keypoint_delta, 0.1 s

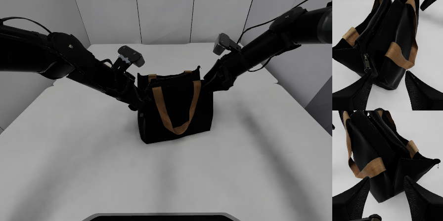R 123 259 401, -64 74 21, 29 -2 96, 56. L -65 268 338, 52 75 40, 60 2 -80, 54. Camera 437, -1 68 73, 100 1 0

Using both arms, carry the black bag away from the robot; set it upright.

R505498497500497505502503495 L493493499506496504494500506
